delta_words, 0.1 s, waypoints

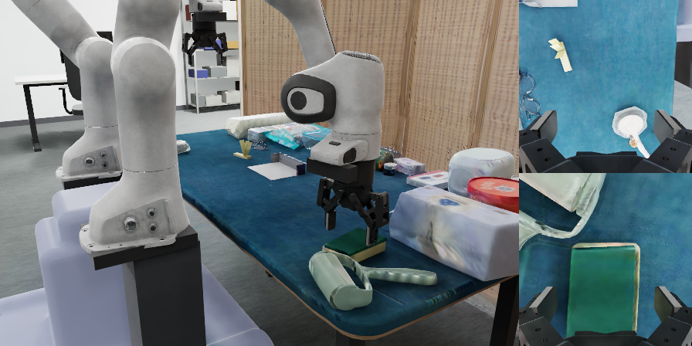R 167 365 760, 0 100 0, -67 0 74, 85. L -175 92 1458, -1 100 0, -89 -1 -46, 85. Camera 411, 0 30 95, 100 1 0

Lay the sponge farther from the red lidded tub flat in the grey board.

R right 11 down 19 away 4 open 1
